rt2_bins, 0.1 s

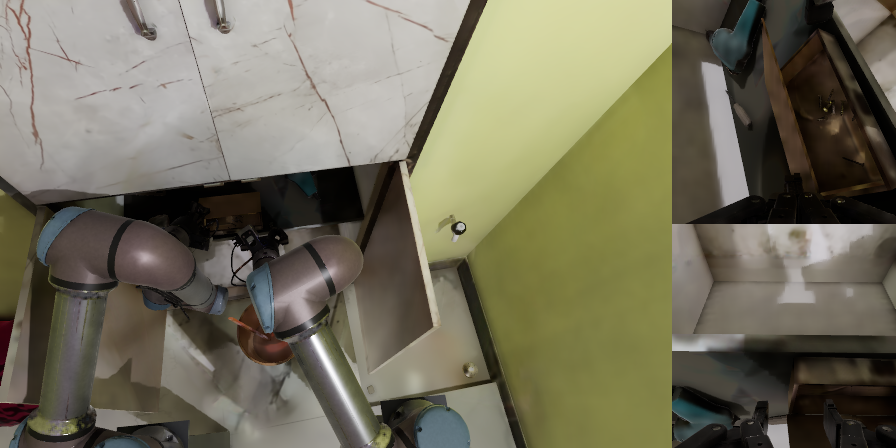R 607 48 833, 79 8 -60, -10 100 0, 48. L 662 217 861, 72 -30 -63, -58 24 -78, 0. Camera 52 -32 2183, 38 -10 -92, -9 -99 7

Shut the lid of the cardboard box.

0 125 127 130 128 128 128 115 126 127 126 129 131 128 255
